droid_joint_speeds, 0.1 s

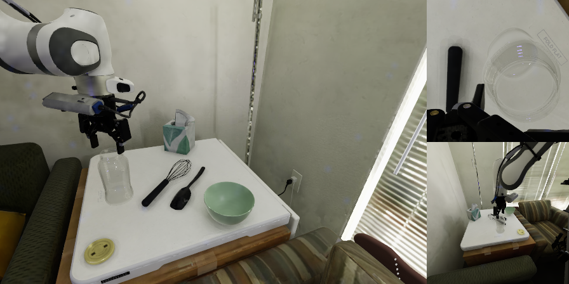R joints 7 32 11 -107 -7 138 6, 604 193 180, -2 1 -100, -26 97 1, 88. Camera 319 -346 484, 76 48 -44, 55 -83 4

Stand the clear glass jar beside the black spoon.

[0.01, 0.06, -0.01, 0.01, -0.01, 0.05, 0.01, 0.00]
